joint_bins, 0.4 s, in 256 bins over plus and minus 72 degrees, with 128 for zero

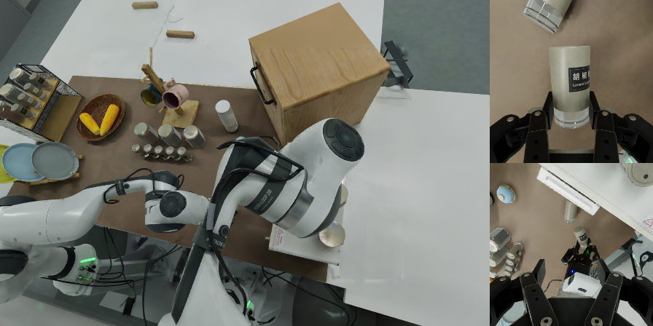R joints 19 -23 -40 -116 9 88 42, 399 -480 323, -2 43 -90, -86 -47 -20, 68. L joints -57 38 -14 -81 10 129 -32, 322 -323 52, 8 -15 -99, -64 -77 7, 40. Camera 246 -572 936, 31 23 -92, 20 -96 -17

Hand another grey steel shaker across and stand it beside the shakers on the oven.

128 141 123 128 160 122 163 198 150 108 114 117 110 132 181 1
